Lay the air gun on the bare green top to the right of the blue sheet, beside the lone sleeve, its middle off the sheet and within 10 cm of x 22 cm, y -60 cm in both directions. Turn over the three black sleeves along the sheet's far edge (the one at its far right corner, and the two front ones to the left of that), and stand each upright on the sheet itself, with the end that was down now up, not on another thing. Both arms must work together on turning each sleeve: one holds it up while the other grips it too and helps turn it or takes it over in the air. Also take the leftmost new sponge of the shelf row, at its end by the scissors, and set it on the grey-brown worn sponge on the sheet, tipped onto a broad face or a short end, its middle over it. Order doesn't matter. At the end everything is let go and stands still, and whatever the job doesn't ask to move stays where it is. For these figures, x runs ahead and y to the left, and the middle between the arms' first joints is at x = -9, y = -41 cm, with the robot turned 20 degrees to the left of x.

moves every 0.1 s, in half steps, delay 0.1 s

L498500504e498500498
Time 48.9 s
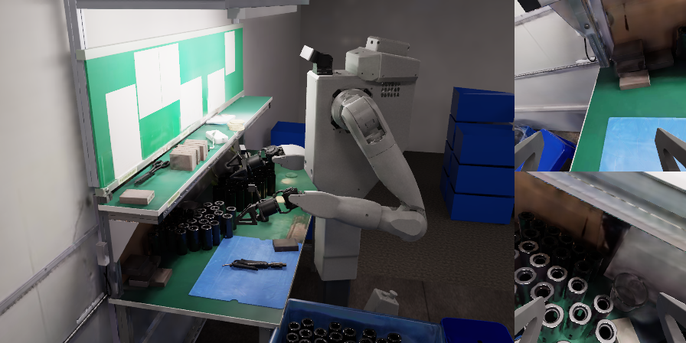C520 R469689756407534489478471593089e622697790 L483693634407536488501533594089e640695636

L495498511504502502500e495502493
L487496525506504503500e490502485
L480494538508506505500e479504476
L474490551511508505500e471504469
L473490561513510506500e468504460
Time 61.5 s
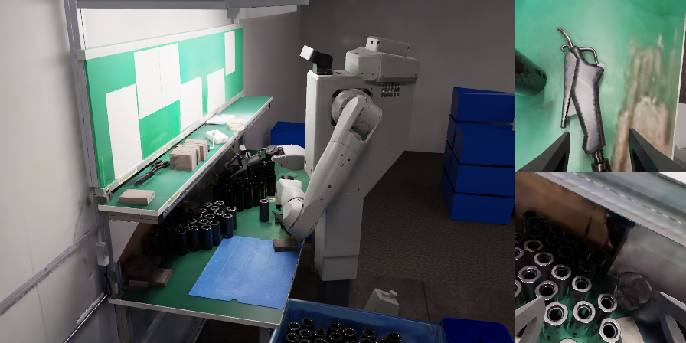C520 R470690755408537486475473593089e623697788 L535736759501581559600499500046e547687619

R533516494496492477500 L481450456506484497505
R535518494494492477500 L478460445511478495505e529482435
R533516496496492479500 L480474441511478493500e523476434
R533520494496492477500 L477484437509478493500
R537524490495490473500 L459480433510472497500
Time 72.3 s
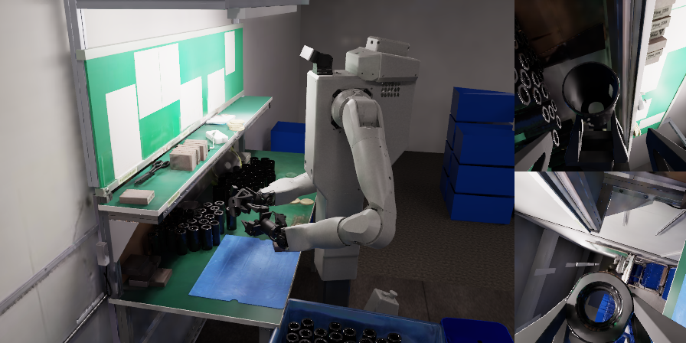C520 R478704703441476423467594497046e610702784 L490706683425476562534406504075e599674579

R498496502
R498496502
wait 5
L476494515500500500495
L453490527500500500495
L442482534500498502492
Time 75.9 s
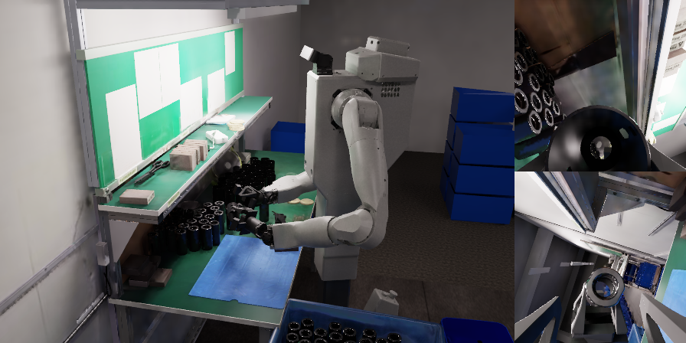C520 R481707711440482422467594503063e614699791 L476707682425484564532406514046e591674579

R486518517540502502500 L488520446460500498500
R483518506540502502500 L484516448462500498500
R484514502538502502500e487500513 L489518453462500498500
R484510500538502502500e483502508 L493522455462500498500
R484512502538502502500 L493520455462502498500
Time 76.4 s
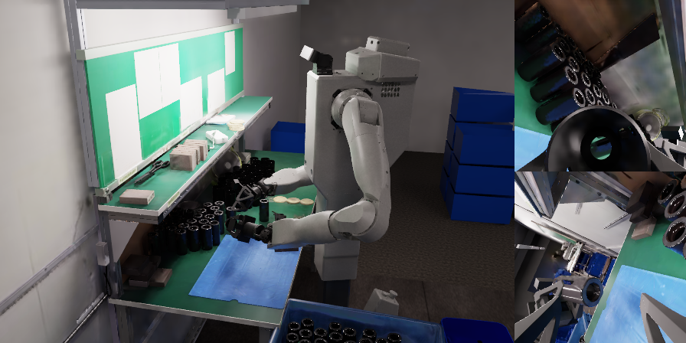C520 R477713715437510423467586538063e612698797 L474714670424510565528416546046e590664571

R484512502538500502500 L489518453462500498500
R482514502538500502500 L487518450462500498500
R480512502538502504500 L489518455462500498500
R482512500538502502500 L489520455462500496500
R482512500538500502500 L489518455464500496500
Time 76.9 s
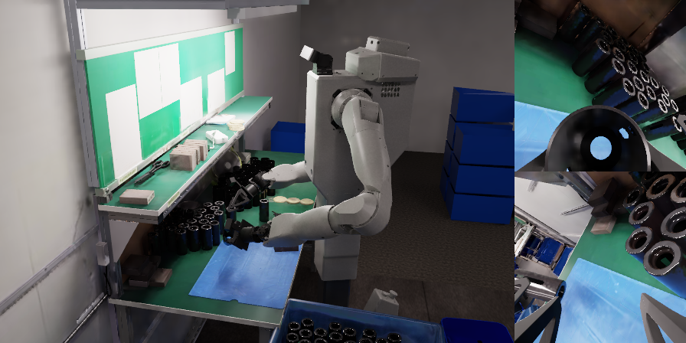C520 R473718716435535433467567566063e606699799 L472722659426535557525435572046e589656566

R482512502538500502500 L489518455464500498500
R479512504538502502500 L489518453462500498500
R480512502538502502500 L489520455462500496500
R480512500538500502500 L489518456464500498500
R478510502538502502500 L487518456464500498500
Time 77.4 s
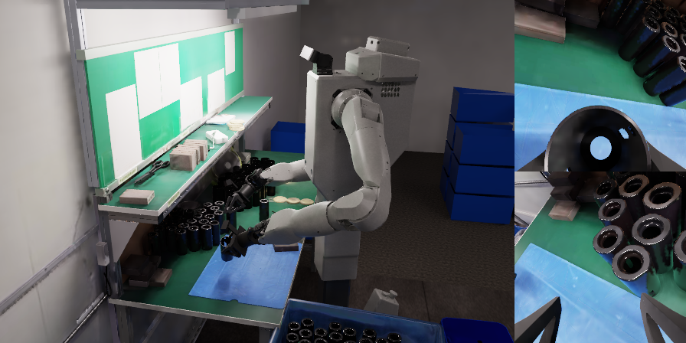C520 R468723717434556450469539586063e598700799 L470728647427555541523462590046e587652563

R486504500522502502500 L491510473478500498500
R488504499518500502500 L490506477482500500500
R490510499522500500500e465500508 L493512473478500500500
R490514497524500499500e460498512 L491514469476500497500
R490502499512498501500 L494506483486500498500
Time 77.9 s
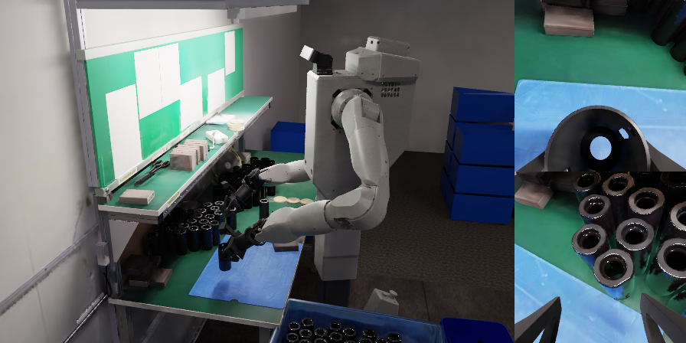C520 R466726716433566466469517593063e590701798 L469733638429566527522485596046e585651563

R485498510512502503496 L491502487490500501500
R491506509514502502500 L493504487488500501500
R494510503512500499500e470494515 L496506485488500499500
R498510496510500499500e468492521 L495506489490500499500
R492502503512500501500 L493504487488500499500
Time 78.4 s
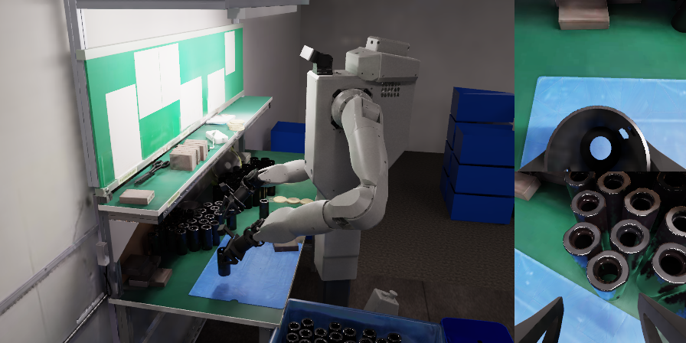C520 R464727717433569473470508595060e585701799 L468734635430568521522493597046e584651563

R485500512514502504500 L493506487488500501500
R494504501510500501500 L493502491492500501500
R500504498e481494512 L496502496
Re484494514
L496498500
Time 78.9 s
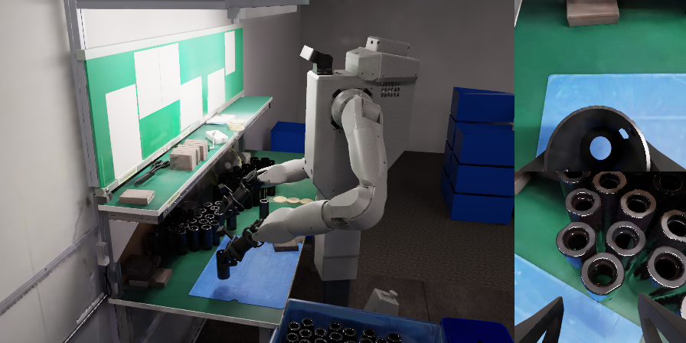C520 R463728717432570479470500595060e581700801 L468736633430570516522500598046e583651563

R495498506 L496498500
hold
hold
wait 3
R486520498
R474540497
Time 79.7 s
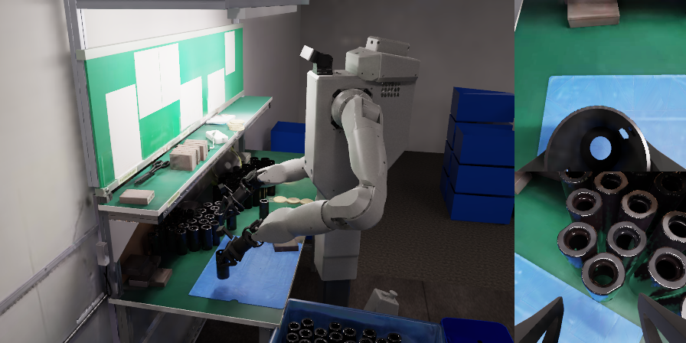C520 R462728718431570479470500595060e579700802 L468735633430570516522500598046e583652564

R468550495 L500516500
R471548493e464496500 L500534500
R473542491e466496502 L502544502
R477534491 L503540506
R480524502 L503532506
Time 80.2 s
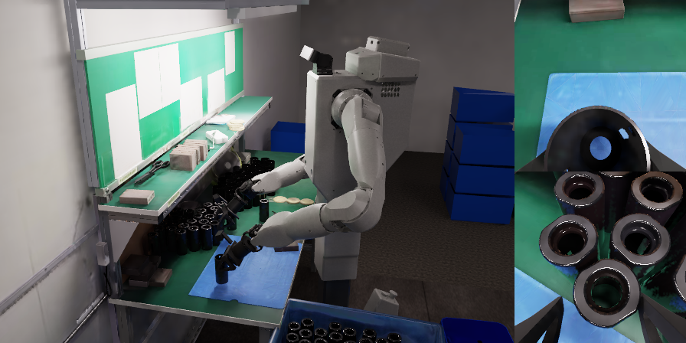C520 R456740716432570479470500595060e573700801 L466741632430569515522501598046e582654565

R486518496 L504526504
R495510493500498498495 L502514502502500500520
R501504492498498498495 L502504502502500500520
R503500494498500500490 L504502502500502500514
R503500494500500500490 L504502502
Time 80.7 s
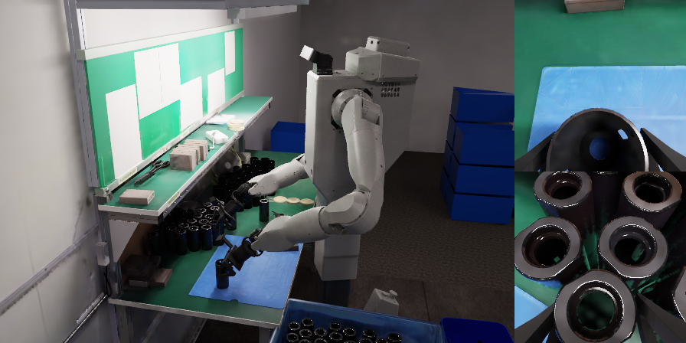C520 R453742717431570479470499596053e571700801 L467745632430569515522501598064e582656566

R503500494500500500490
R503500494498500500490
R502502496498500500495
R500500498500500500495
R502470498500500500495 L512470497
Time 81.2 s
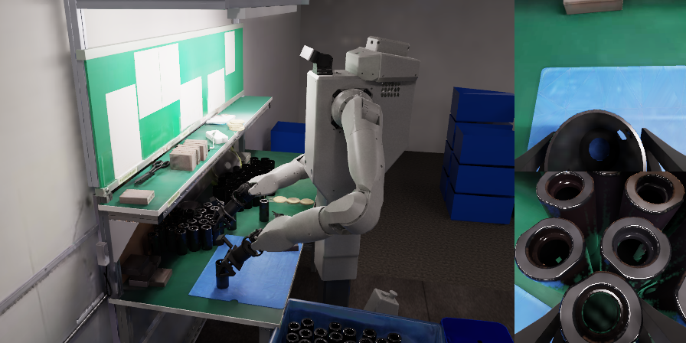C520 R453742717431570479470499596047e571700801 L467745633430569515522501597066e582655566

R506442499498500500505 L523440494
R521412490488498501500e508492521 L529426507514500502500
R534404488482498500500e517492528 L529432515526498503500
R538422488474496501500 L527454533534500504500
R535446494468498500500 L525474543538500504500
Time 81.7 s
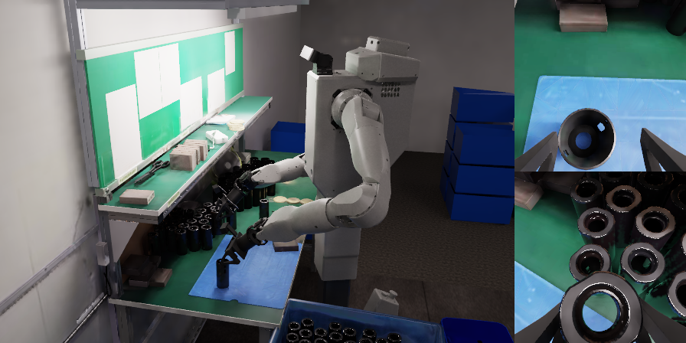C520 R457725713432567471469510595047e573699803 L472731636428565525522488597066e587649562

R537466490464498498500 L521482545538500504500
R535470490466498498500 L521482545538500502500
R529470489464496498500e536490524 L519478546540500504500
R525474491464496498500 L515476544538500504500
R520480498466498498500 L519482544538500504505
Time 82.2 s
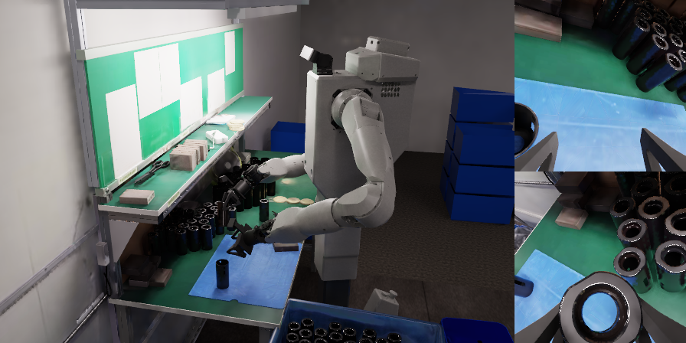C520 R465715709434555449467540585047e582698807 L477725649427550546524456586066e590648561

R521484496464498498500 L517480546540500504505
R521486494464498498500 L517480546540500504500
R519490496466498498500 L517480548538500504500
R517492496464498498500 L517482546538500502500
R515494496464498498500 L517482548540500502500
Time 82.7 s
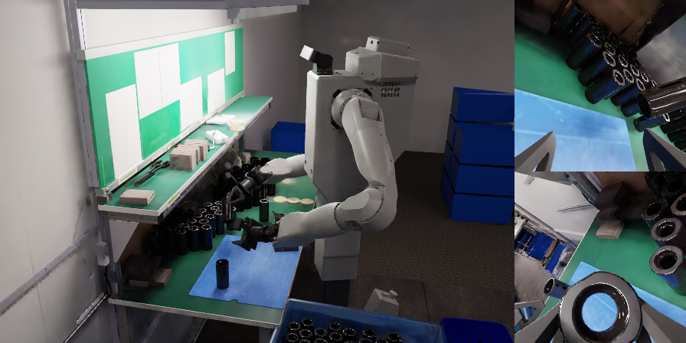C520 R469709707436535432465566566047e590697809 L481718660426527561527429565070e593652563

R515494496464498498500 L515482546538498504500
R515494494464498498500 L517482546538498504500
R513494495464498498500 L517480548540500504505
R512494497464498498500e531508471 L517480548540500502505
R510494497464498498500e530510467 L515482546538500502500
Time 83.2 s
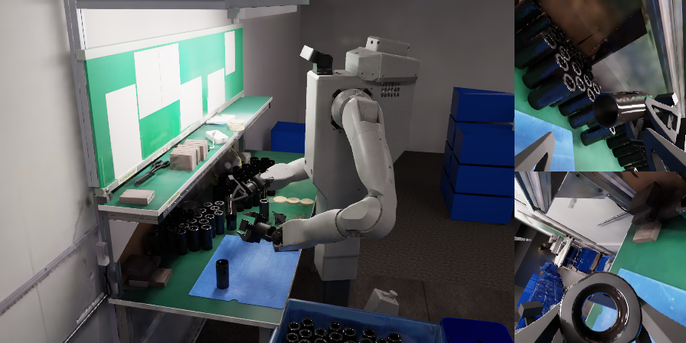C520 R473706705439511422464584540047e597697807 L485712672425501566531412536072e595661568

R511496495468500496500 L514484542534500504500
R509498495478500498500 L509492529524498503500
R508498497482500500500 L506492523518498502500
R506494497482498500500 L506490521518500502500
R504496498484500498500 L504492519516500502500e512526523
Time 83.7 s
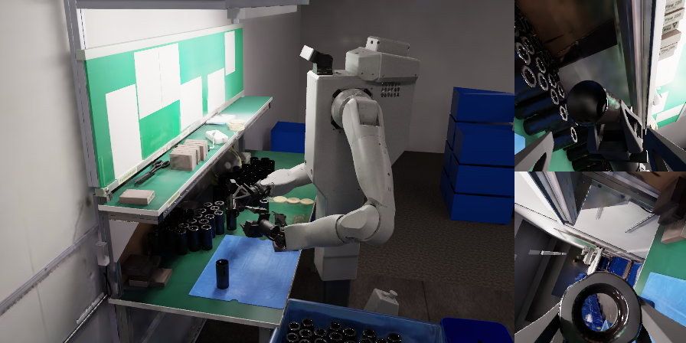C520 R475705704440494420465592519047e601699802 L488708680426483565533407514074e596669575

R504498498488500499500 L502496516512500499500e512524521
R504498498488500499500 L508498517512500499500
R502498500490500501500 L506498515510500499500
R506494499480498500500 L503500508
R511492495470498499500
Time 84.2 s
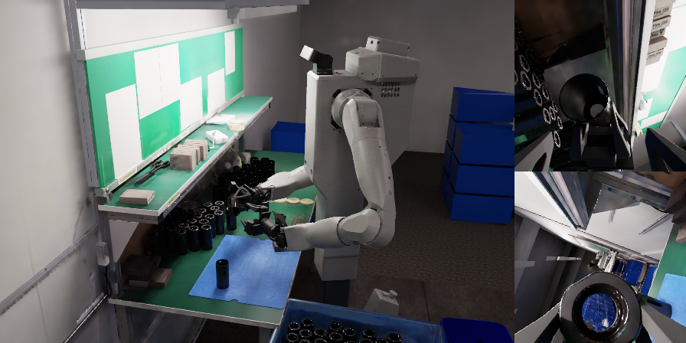C520 R476704703440485421465593508047e603699799 L489706684425476562534406505074e598673579

R507498495478498498500
R502502498492500499500
hold
hold
hold
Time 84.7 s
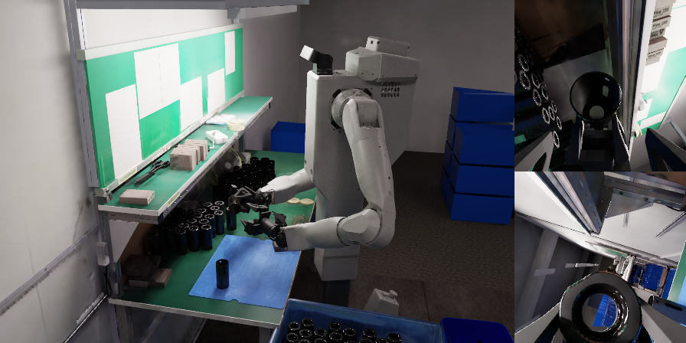C520 R477703703440476423466594497047e604700796 L489706684425476562534406504074e598674579

hold
L478496518
L456490535
L447486544500500502495
L447478542502500504495
L460484532502500502491
L469492523500500500495
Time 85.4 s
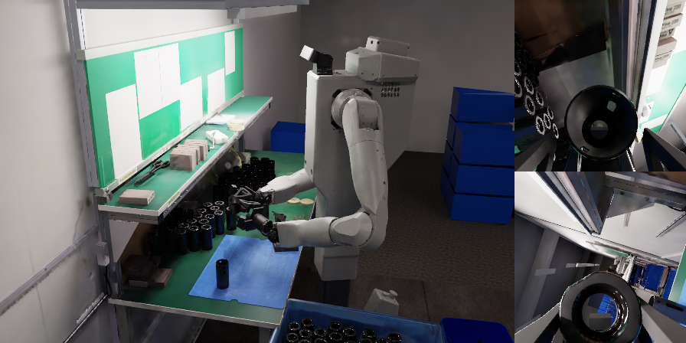C520 R477703703440476423466594497047e604700796 L480704692425476562534406504067e593679584

L485496512500500500490
L492498503498500500490
L496500500498500500490
L498500500498500500490
L498498500500500502490
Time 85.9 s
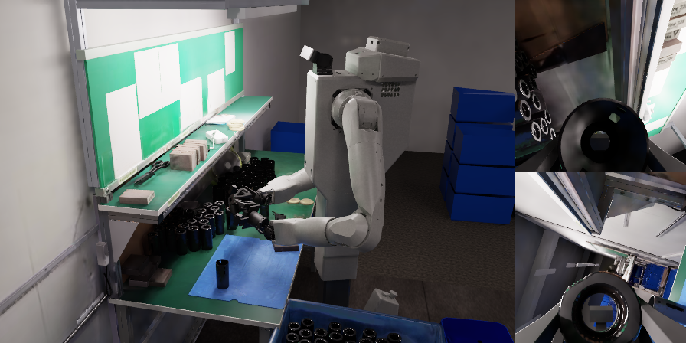C520 R477703703440476423466594497047e604700796 L478703694425475562534406503049e590681587

L498500498500500500490
L498500500500500500495
L498502500500500500495
R500498500500500500518 L498500500500500500495
R500500500500500500518 L498500498500500500505
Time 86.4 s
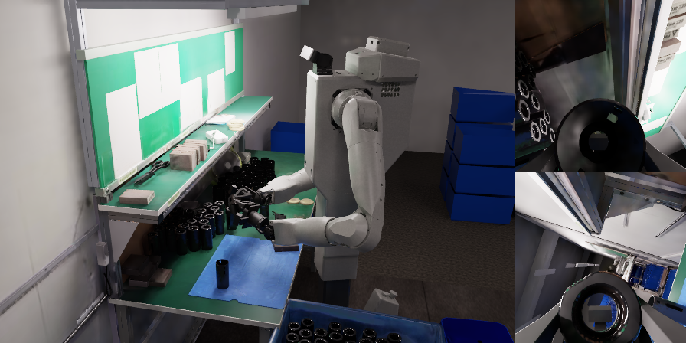C520 R477703703440476423466594497049e604700796 L478703694426475562534406503047e590681587

R500500500500500500512
R500504500
hold
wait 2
R514506516500500500505 L503502474494500499500
R527512533500500500505 L504506446488500499500
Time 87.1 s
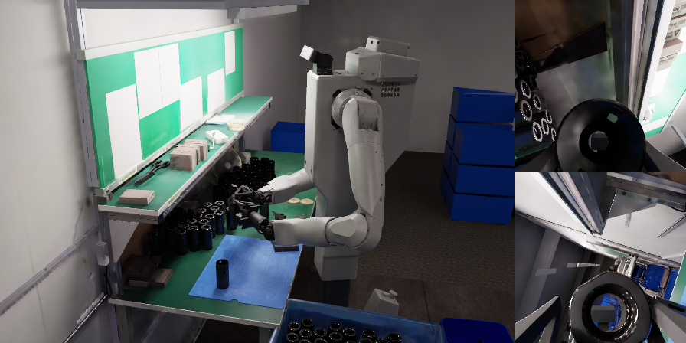C520 R477703703441475423465594496064e604700797 L478704693425476562533406504047e590680586

R543522549500500498511 L500516444476498497500
R548526558502500498509 L497524457468498496500
R538520542502500498505 L496514477476500499500
R518512520 L498508482474500499500
R506502505 L496518477466500496500
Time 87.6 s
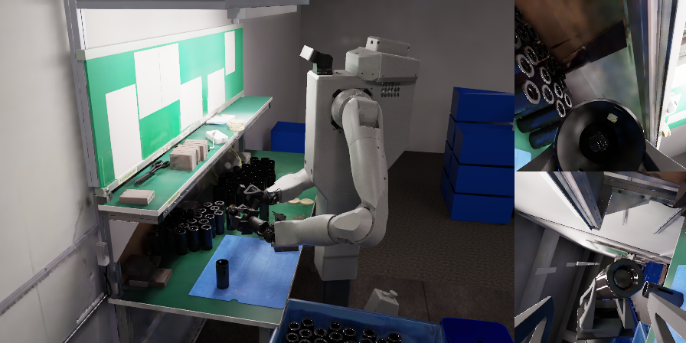C520 R486708713441477423467594497076e612695804 L477708684425491565531408523047e591672578

R498494500 L495518471462500496500
L492518467460498498500
L493516469460500498500
L495516473462500496500
L495520471462500496500
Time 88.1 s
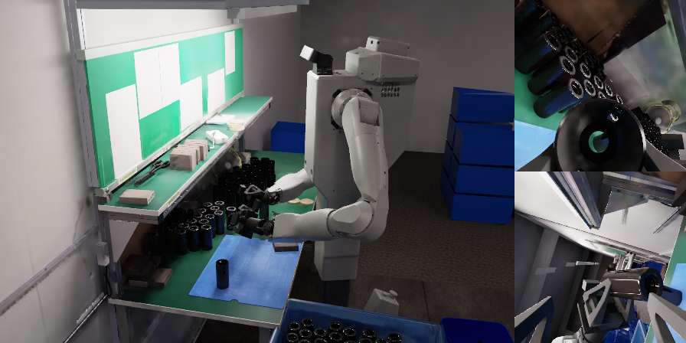C520 R486707713441477423467594497076e612695805 L476714677425516564528420553047e589665572

L493518473462500498500
L493518473462500498500
L493518473462500496500
L495516473462500496500
L493516473462500498500
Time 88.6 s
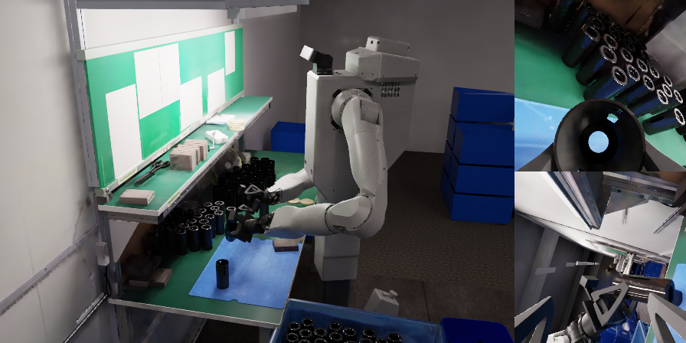C520 R486707713441477423467594497076e612695805 L475721670426541554525442578047e586660568

L493516473464500498500e494498499
L493518473464500496500
L495520475462498496500
L498522478462500496500
L494518481464500496500
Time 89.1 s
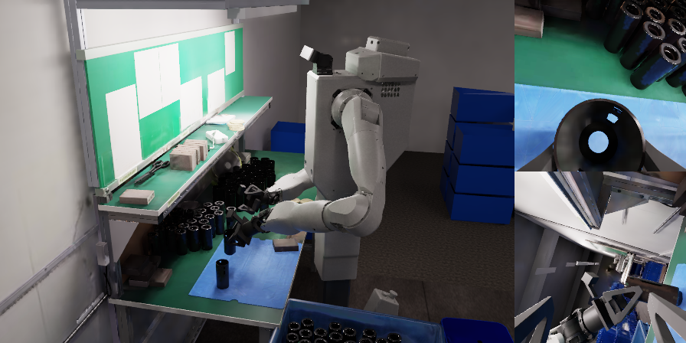C520 R486707713441477423467594497076e612695805 L474727662428560535522472593047e583659568

L492522479464500496500
L490536481466500498500
L492548483470500499500
L497556490484498498500
L498550500
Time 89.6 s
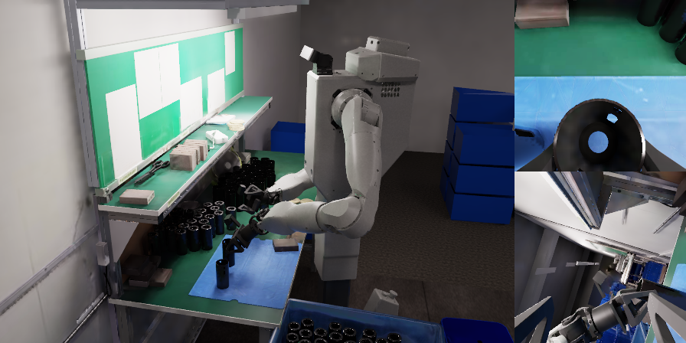C520 R486707713441477423467594497076e612695805 L473736657430570517522499597047e579662571

L500540502
L500530502
L502518502500500500520
L504508502500500500520
L502502500500500500513
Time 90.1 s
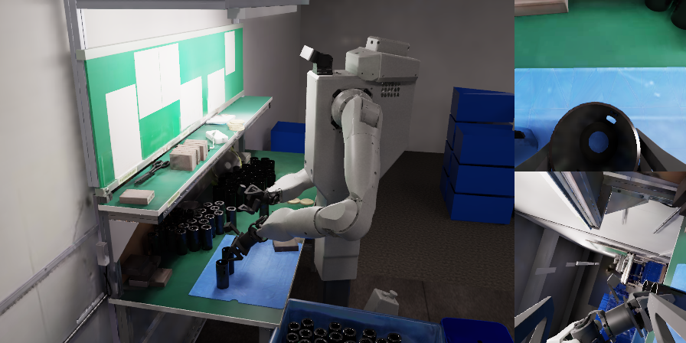C520 R486707713441477423467594497076e612695805 L472743656430570516522500598058e578665573

hold
hold
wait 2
L508472499
L516444498
L513450495
